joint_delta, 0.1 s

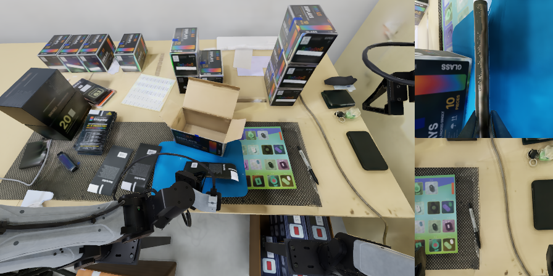R joints -13 78 98 -84 -6 -12, 274 -354 303, 45 0 -89, 1 -100 0, 98. L joints -67 83 20 25 -27 51, 198 35 53, 69 -47 -55, -61 2 -79, 10. Camera 35 -4 563, 51 5 -86, 4 -100 -3

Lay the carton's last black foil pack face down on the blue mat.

R500500500500500500501 L500527480562483498494
